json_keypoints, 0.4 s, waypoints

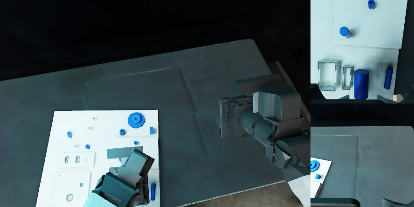R 335 -253 218, 72 0 -69, -1 -100 -1, 73. L 216 54 67, 23 -5 -97, -14 -99 2, 51. Camera 145 9 794, 44 -11 -89, -22 -98 1
{"right": {"points": [247.8, -253.0, 300.8, 334.9, -206.4, 218.3, 334.4, -299.5, 217.7]}, "left": {"points": [188.2, 60.8, 183.6, 211.0, 19.1, 67.8, 220.8, 89.6, 66.2]}}

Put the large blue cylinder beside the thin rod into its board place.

{"right": {"points": [247.8, -253.0, 300.6, 334.8, -206.4, 218.1, 334.3, -299.5, 217.5]}, "left": {"points": [197.1, 58.4, 152.1, 216.2, 19.6, 34.7, 227.4, 89.3, 34.7]}}
